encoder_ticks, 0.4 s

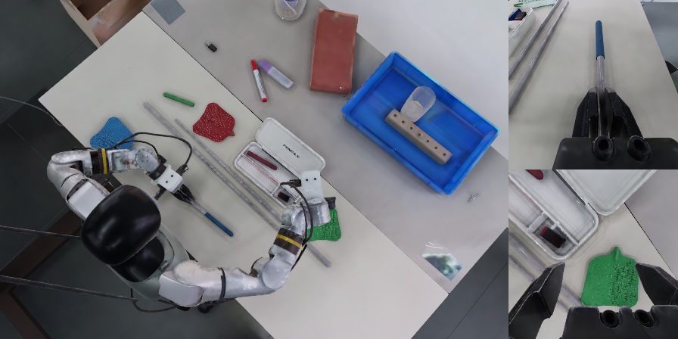R joints -58 -50 39 25 5 54 63, 356 -220 57, 23 16 -96, 73 -68 6, 81. L joints -6 52 -36 -17 -17 2 -47, 162 33 21, 3 -87 -49, -100 -3 0, 7. Camera 65 -269 1431, 19 16 -97, 65 -76 1
1385,1476,2497,2330,2111,2658,2761,81,1984,2644,1642,1860,1851,2072,1515,7

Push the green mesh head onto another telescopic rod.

1320,1529,2509,2491,2087,2616,2750,81,1991,2634,1639,1894,1862,2043,1512,0
